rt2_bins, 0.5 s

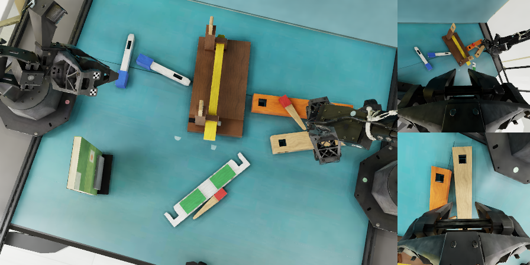R 81 -261 32, 10 -24 -97, -93 -37 0, 63. L 30 222 283, 41 -64 -65, -41 -76 50, 33. Camera -206 -21 979, 23 6 -97, 26 -97 0

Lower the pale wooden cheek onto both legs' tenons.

0 130 126 117 128 128 128 4 128 128 128 128 128 128 120
